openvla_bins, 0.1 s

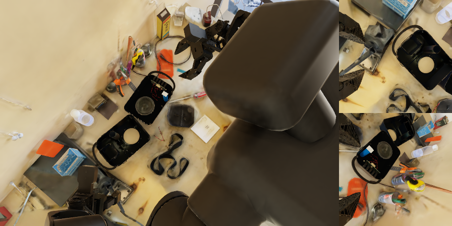R 19 -178 960, -67 33 66, -15 -94 31, 95. L -224 284 885, 8 3 100, 99 7 -9, 58. Camera 1063, 0 -20 -98

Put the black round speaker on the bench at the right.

117 145 129 126 128 122 255 125 137 127 117 135 139 112
